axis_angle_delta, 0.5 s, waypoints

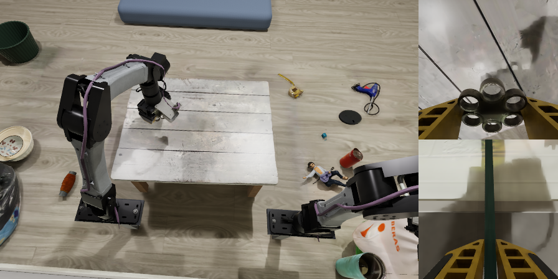R -114 -571 463, -71 1 -70, 1 -100 -1, 12. L 355 201 358, -1 1 -100, -89 46 2, 60. Camera -138 -19 1137, 45 2 -89, 6 -100 1

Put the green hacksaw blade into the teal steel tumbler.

right position: -0.7 -0.7 -4.7; rotation: -0.97 -0.24 0.11 1.3; gripper: 0.0
left position: 0.2 -0.1 -4.2; rotation: -0.22 -0.31 0.92 2.8; gripper: 5.0
